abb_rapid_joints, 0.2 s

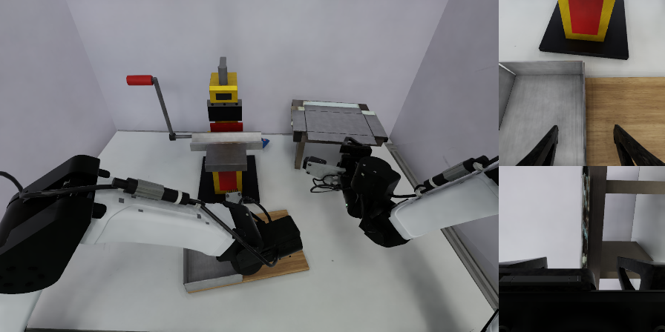R joints 33 104 38 65 39 -91, 430 -245 186, 100 -10 -2, -2 -2 -100, 81. L joints -70 125 88 -44 -46 -78, 262 35 59, 70 16 -69, 21 -98 -1, 59. Camera -85 3 589, 75 0 -66, 1 -100 1
T_ROB_R: MoveAbsJ [33.0,103.5,38.4,64.6,38.9,-90.7], vmax, fine, tool0;
T_ROB_R: g_MoveTo 81.0;
T_ROB_L: MoveAbsJ [-69.7,124.9,88.4,-44.3,-45.7,-78.2], vmax, fine, tool0;
T_ROB_L: g_MoveTo 59.5;

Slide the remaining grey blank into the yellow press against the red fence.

T_ROB_R: g_MoveTo 79.8;
T_ROB_L: MoveAbsJ [-69.4,115.8,86.8,-43.5,-43.5,-77.8], vmax, fine, tool0;
T_ROB_L: g_MoveTo 59.6;
